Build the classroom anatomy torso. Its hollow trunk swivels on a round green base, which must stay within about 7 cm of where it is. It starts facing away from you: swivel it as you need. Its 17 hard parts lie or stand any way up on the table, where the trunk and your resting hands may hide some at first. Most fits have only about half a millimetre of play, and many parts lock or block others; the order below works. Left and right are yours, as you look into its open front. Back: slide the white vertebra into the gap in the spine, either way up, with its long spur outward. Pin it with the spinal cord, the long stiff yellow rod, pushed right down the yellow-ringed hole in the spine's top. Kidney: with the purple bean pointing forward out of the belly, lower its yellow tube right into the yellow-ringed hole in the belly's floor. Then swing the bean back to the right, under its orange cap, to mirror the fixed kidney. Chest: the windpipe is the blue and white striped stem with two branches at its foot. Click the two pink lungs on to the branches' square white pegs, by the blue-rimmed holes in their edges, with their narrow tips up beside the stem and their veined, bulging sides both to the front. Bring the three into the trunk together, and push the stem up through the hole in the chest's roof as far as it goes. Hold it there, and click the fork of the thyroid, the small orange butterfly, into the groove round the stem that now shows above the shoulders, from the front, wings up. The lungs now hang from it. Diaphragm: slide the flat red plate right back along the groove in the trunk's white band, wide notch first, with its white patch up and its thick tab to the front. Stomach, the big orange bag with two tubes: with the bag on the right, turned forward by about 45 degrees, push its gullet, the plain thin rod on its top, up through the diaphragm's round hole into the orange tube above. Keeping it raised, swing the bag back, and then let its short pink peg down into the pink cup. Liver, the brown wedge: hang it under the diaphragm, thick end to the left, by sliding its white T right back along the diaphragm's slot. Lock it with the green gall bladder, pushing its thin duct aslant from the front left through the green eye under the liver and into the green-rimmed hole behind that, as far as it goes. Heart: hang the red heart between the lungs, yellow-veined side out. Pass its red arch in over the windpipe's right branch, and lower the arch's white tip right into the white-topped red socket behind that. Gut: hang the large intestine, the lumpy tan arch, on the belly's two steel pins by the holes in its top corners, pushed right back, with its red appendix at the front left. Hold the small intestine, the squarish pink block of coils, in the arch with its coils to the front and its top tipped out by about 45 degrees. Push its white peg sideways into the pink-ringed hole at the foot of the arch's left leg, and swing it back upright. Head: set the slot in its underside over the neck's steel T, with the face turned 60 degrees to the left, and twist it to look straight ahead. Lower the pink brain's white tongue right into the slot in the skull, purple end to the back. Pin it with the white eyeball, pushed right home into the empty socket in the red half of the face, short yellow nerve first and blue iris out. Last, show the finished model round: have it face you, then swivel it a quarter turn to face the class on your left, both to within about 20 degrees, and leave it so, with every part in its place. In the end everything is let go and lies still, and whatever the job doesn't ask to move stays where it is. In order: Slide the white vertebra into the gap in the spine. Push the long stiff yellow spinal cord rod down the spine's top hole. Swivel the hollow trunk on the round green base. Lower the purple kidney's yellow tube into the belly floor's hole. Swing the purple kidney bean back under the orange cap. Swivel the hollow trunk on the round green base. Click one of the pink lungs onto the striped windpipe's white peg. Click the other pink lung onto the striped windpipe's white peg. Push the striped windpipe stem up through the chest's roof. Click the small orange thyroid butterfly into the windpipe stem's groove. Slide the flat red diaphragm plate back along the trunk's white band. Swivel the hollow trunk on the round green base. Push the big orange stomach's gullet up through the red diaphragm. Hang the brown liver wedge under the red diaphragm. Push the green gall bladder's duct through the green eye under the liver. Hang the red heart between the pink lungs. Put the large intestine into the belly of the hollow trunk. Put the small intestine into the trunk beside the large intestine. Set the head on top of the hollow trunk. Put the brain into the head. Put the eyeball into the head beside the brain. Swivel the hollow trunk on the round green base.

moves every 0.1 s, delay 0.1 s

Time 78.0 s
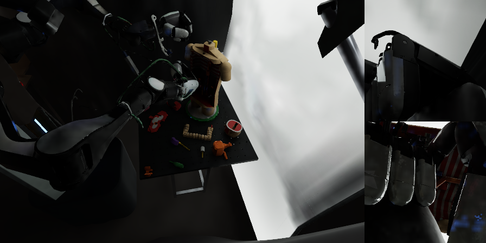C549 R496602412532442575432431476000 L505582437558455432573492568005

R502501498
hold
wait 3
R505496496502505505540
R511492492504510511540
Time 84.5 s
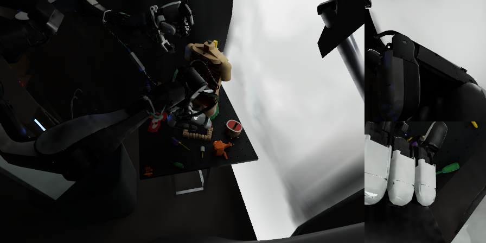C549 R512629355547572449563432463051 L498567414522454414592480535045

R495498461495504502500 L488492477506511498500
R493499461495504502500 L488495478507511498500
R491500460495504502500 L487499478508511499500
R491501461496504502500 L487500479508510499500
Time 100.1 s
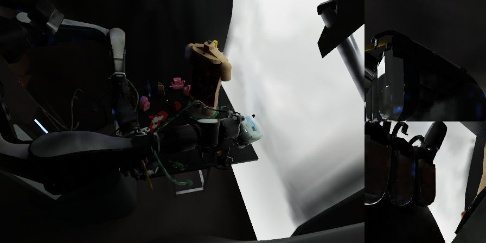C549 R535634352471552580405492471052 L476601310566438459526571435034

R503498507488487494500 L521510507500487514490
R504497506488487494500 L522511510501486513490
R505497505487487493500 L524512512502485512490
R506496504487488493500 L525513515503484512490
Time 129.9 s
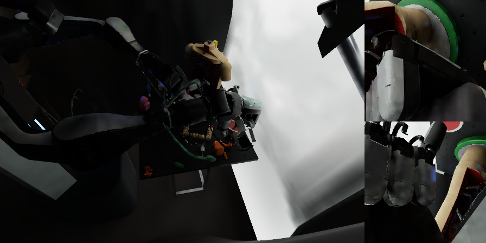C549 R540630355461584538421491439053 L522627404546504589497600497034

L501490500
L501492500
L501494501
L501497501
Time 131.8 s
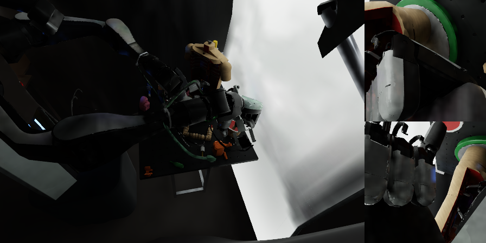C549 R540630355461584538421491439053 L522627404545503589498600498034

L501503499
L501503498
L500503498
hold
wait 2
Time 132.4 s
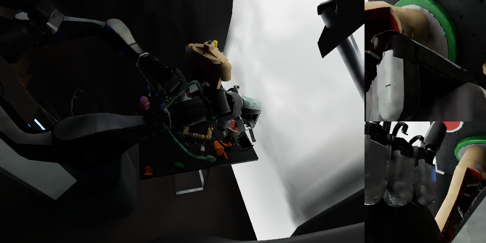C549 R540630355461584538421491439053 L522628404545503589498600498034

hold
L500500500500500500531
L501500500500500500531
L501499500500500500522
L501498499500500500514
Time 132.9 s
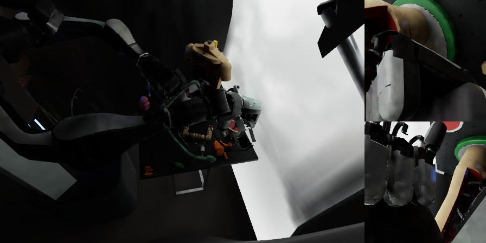C549 R540630355461584538421491439053 L522629404545503589497600497048

L501499500500500500509
L501499500500500500507
L500500500500500500505
L500500500500500500505
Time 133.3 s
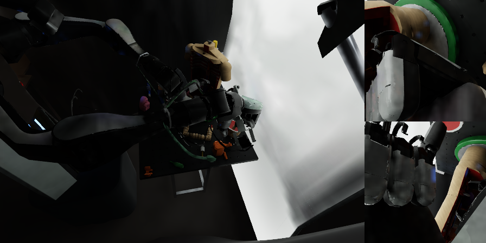C549 R540630355461584538421491439053 L522628404545503589498600497054

L500500500500500500505
L496500495
L492500491
L493500492
L493500490
L493499491
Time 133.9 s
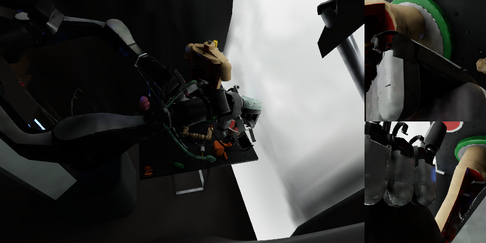C549 R540630355461584538421491439053 L520628402544503590498600497055

L494499491
L494499491
L494499492
L494499492
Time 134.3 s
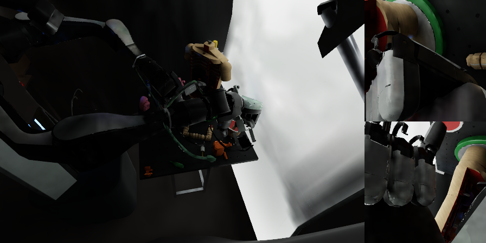C549 R540630355461584538421491439053 L517628400544504590497600497055

L495499492
L497499494
L499499496
L499499498
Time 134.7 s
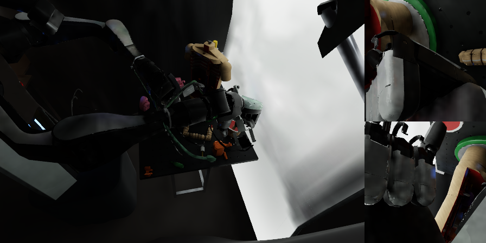C549 R540630355461584538421491439053 L516628398544504590497600497055

hold
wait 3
L499499499501508500486
L498499499502515499486
L496500503502517499491
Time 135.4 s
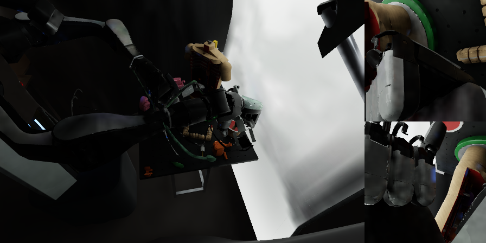C549 R540630355461584538421491439053 L516627396551503586497600498052

L495501507503517500500
L496499509503517500500
L496498510502517499500
L496498512502517499500
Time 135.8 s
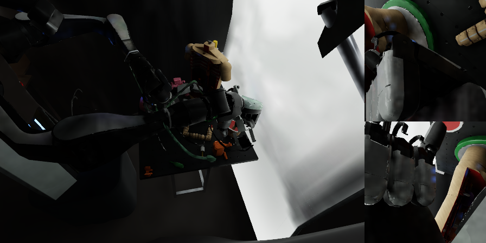C549 R540630355461584538421491439053 L514627396571500570498600503046

L496498514503517499500
L497497516503516499500
L497496517503516499500
L498495519503515498500
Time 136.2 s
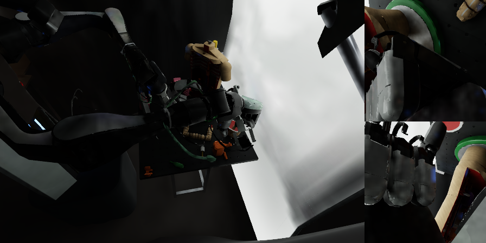C549 R540630355461584538421491439053 L513627398587496549500600508046

L498495521504515497500
L505495520502508498500
L512495520
L516495515
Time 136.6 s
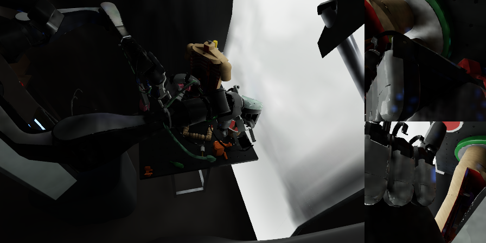C549 R540630355461584538421491439053 L513625404594493533503599512046

L518494512
L511496504
L504498498
L501499492
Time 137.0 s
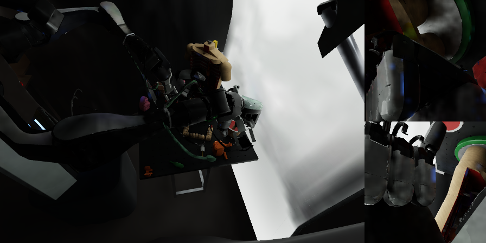C549 R540630355461584538421491439053 L518624408594492534504599512046

L501499490
L501499491
L502499492
L503500493
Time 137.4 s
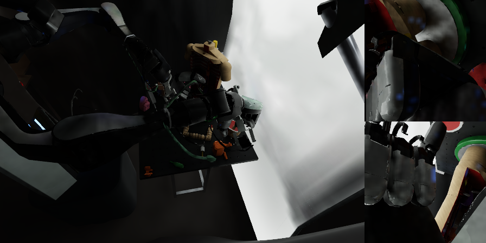C549 R540630355461584538421491439053 L518624404594493533504599512046

L504499493
L505499493
L505499493
L506499494
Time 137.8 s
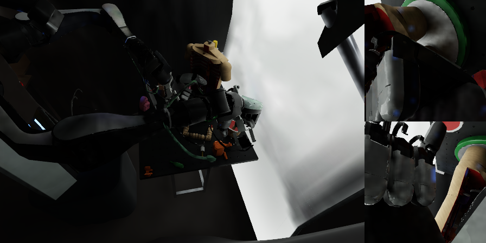C549 R540630355461584538421491439053 L519624402594493533504599512046

L507499495
L507499496
L507499496
L507499496
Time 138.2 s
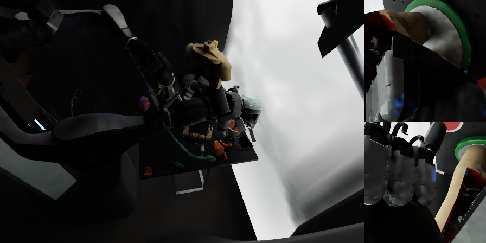C549 R540630355461584538421491439053 L521624401594492534504599512046

L508499497
L508499498
L508499499
L507499501
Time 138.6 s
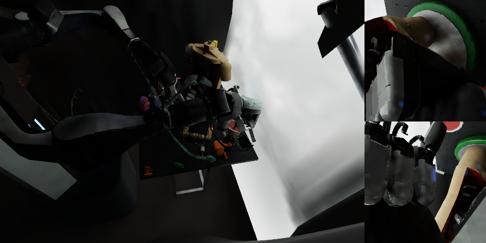C549 R540630355461584538421491439053 L524624400594493534503599512046

L506498503
L504498503
L503497502
L503497502
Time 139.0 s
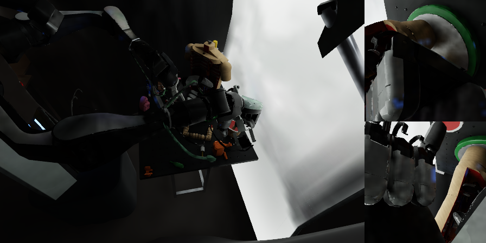C549 R540630355461584538421491439053 L525625399594494533503599512046

L503497502
L502497502
L502497502
L502498502
L502498502
L502498502
L502498502
L501498501
L501499501
L501499501
L501499501
L501499501
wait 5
R490495491499493500500
R479489482498486501500
R482489484500490502500
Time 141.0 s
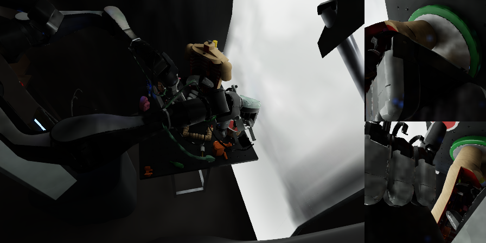C549 R537629354459585533426490433053 L525624399594493533503599512046

R484494482499490500500
R481497481497486498500
R475500483497483499500
R476502483496483498500
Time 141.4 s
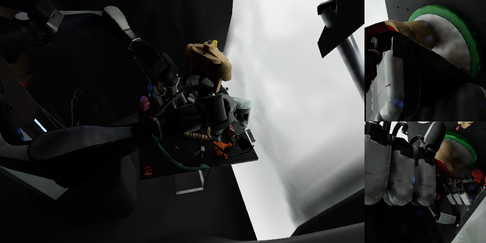C549 R530627348455587522440488421053 L525624399594493533503599512046

R478504484496484498500
R479505486497483497500
R480505488498483496500
R480505489498484497500
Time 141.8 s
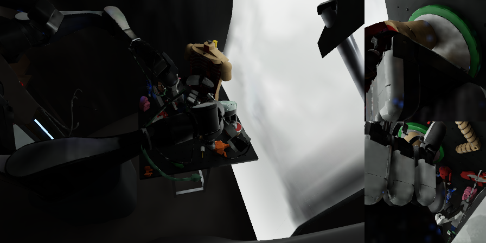C549 R523628343457590506460487409053 L525624399594493533503599512046

R480505490498484496500
R481505491498483495500
R480505492499483496500
R481505493500484496500
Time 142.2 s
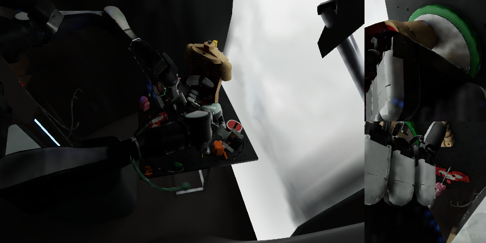C549 R516629340464593493482486403053 L525624399594493533503599512046

R481505494500484495500
R480504495501484494500
R479503496502483495500
R479503496502484495500
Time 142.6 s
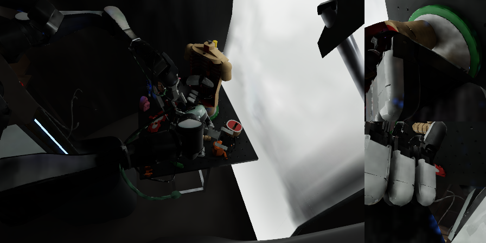C549 R509631339476596487505488401053 L525624399594493533503599512046

R479502496502484494500
R478501498503484494500
R477500498504484495500 L491501499
R477500498504485495500 L482503498
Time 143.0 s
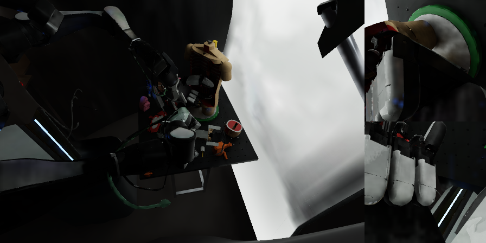C549 R502631339489599486527490404053 L525624399594493533503599511046

R476499498505485494500 L476506496
R475498499506485494500 L472511493501501503500
R477497498505488496500 L474501481497500503508
R480497498505490497500 L478489470494498502508
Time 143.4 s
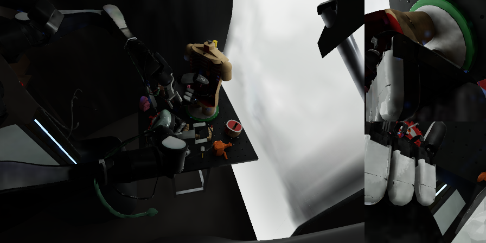C549 R493630340502600493546493412053 L520622401592490537506599512046

R482496498505490496500 L481481464492498500505
R479496497505490496500 L484478459491497499500
R476494497506489496500 L486480460490495500500
R480495497505491497500 L488486466492497500500
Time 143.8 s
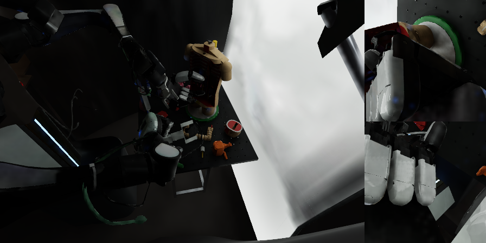C549 R486628340510600502559496419053 L515613393588491548510599501047

R477493495506490497500 L497491467491496500500
R471490494508488495500 L505493468489493499500
R465490487507488497500 L516501472489493499500
R465491482505489498500 L521507472489495498500
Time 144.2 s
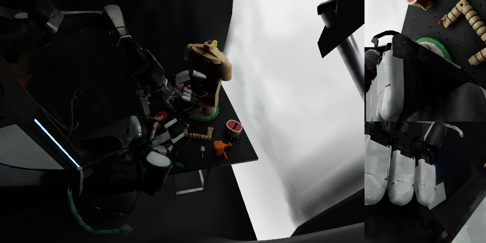C549 R477625339516598515571499430053 L518607385581494558515598488047

R471492483504492499500 L519512479491495499500
R484496489501496500500 L513512490496498502500
R495499495 L510512499499501503500
L509510503500502503500
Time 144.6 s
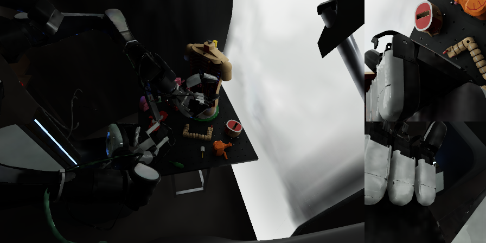C549 R467622334516597521578501437053 L526606381577496564521596480047

L510510506500501503500
L509510505499500504500
L508509501499500503500
L510508501499500503500
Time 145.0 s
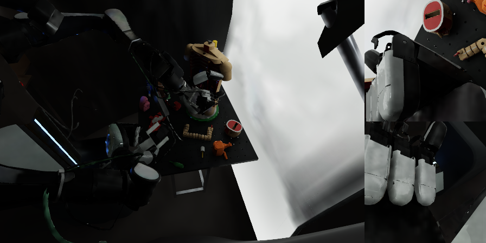C549 R468622334516597521578501437053 L532607385576496564521596481047

L513508502
L512508504499500503500
L509508506
L507507505499499502500
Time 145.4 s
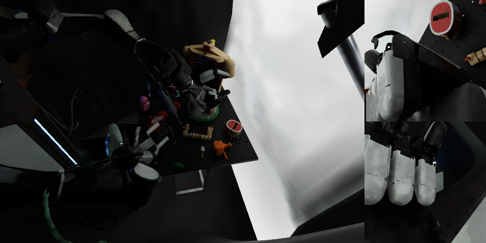C549 R468622334516597521578501437053 L538608388576497565520596481047

L504507503
L502508502
L500508501
L500508502499500503500
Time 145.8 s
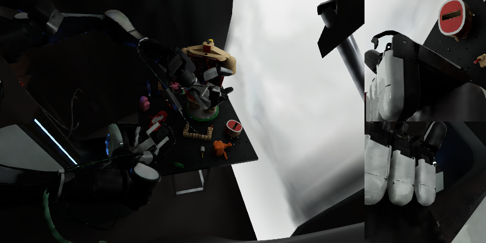C549 R468622334516597521578501437053 L541607391576497565521596481047

L501508503499499503500
L501508503
L499508500
L497508496
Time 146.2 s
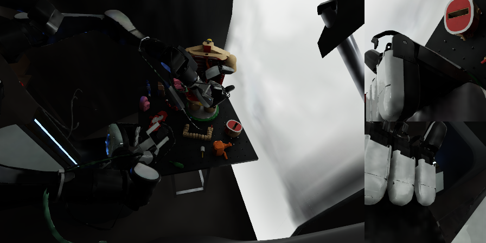C549 R468622334516597521578501437053 L543608394575497567521596481047

L496508495
L496508494
L496508494
L496508494
L496506495
L497503495
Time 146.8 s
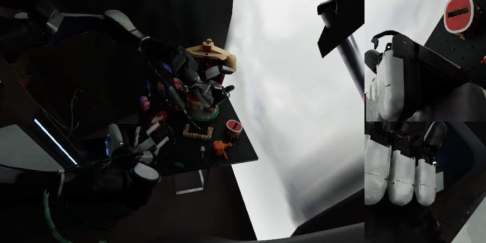C549 R468622334516597521578501437053 L542608394574498567520596481047

L498502496
L499502497
L499501498
hold
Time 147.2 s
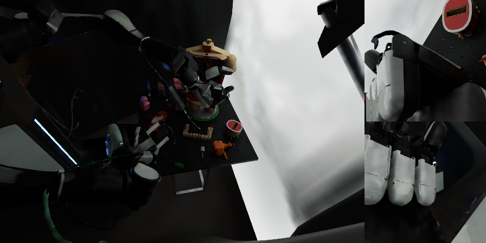C549 R468622334516597521578501437053 L542609394574499567519596481047

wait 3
L490502489
L479504479
L483504479
L492503485505509498486
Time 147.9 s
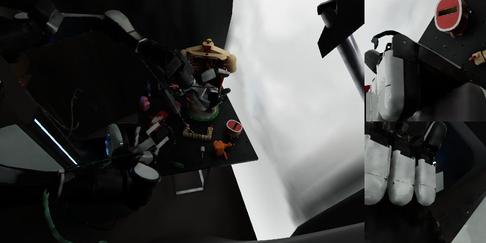C549 R468622334516597521578501437053 L538610390574499568519596480047

L498501493509513494486
L497503498510514493491
L495505498510514494500
L492504494509514494500
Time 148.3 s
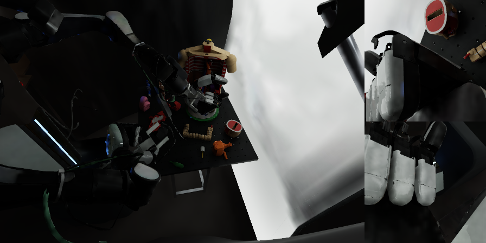C549 R468622334516597521578501437053 L536610385584487553523597488037

L491503492509515493500
L489504490509515494500
L487505490509515494500
L485505489510515494500
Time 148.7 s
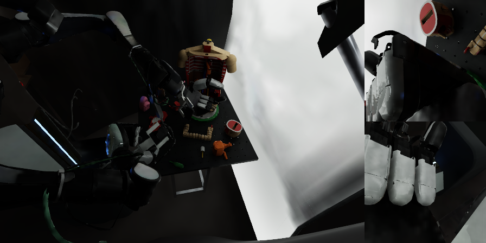C549 R468622334516597521578501437053 L532612380591474531529596495037

L483505489510515494500
L480506489509515494500
L479505488508515494500
L477506489509515494500
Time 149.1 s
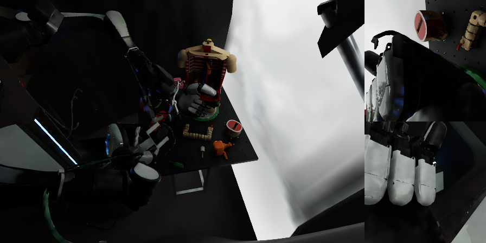C549 R468622334516597521578501437053 L525614375593463507537593501037

L475506489509516494500
L473506491509516494500
L471505493509515494500
L470505497509515494500
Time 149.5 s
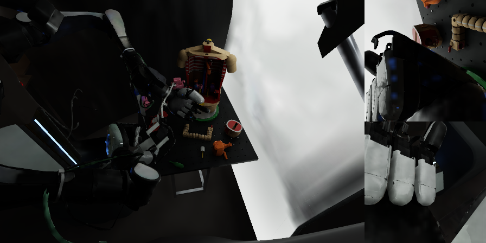C549 R468622334516597521578501437053 L515616370588456481545589504037

L468505499509515494500
R498505514501500501500 L470504505508513494500
R495510529502499501500 L473502508507511495500
R493511535502498502500 L477501509506509496500
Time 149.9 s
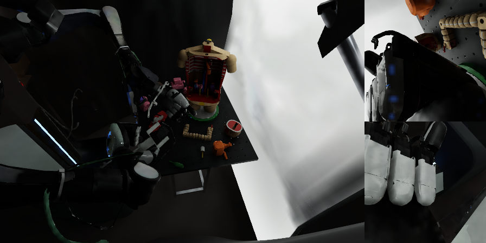C549 R468623336516597520577500437053 L503618368578453459553585505037

R493511538502497502500 L476501512507509495500
R495512538502497501500 L473501514508509494500
R495512535 L475501516507508495500
R493512536 L477502520508507496500
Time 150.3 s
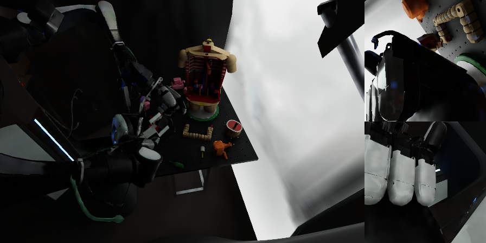C549 R467627348514596522578503438053 L494619371569452446559581505037

R493512538 L477502524510507495500
R493511537501498501500 L479502524509506495500
R492510537 L482504528510504495500
R491510538 L484506531512504495500
